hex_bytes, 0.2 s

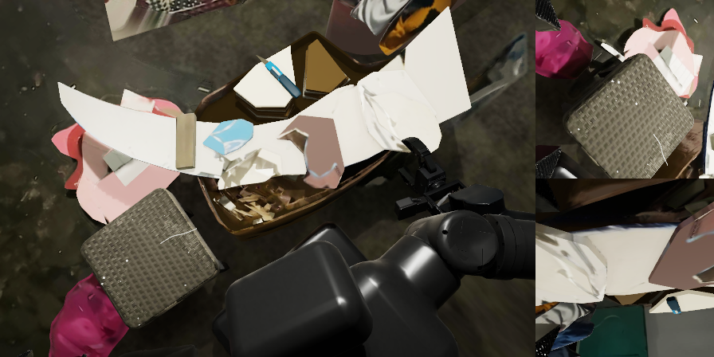R 370 1042 314, -36 53 77, -18 -85 50, 82. L -465 939 -190, 3 87 50, 100 1 -7, 82. Camera 1142, 0 98 22, 100 0 0

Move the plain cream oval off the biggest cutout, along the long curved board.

5FA6EA6B05E172A7C7000800800800800800800000
